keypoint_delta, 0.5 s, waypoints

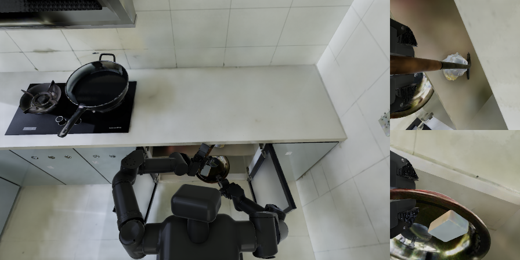R 140 1546 527, -26 79 56, -36 -62 70, 15. L 46 1293 603, 30 73 62, 87 6 -49, 27. Camera 1116, -1 85 52, 100 2 0

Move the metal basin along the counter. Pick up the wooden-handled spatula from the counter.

R500500500494491510505509489 L499449493468517493514521467
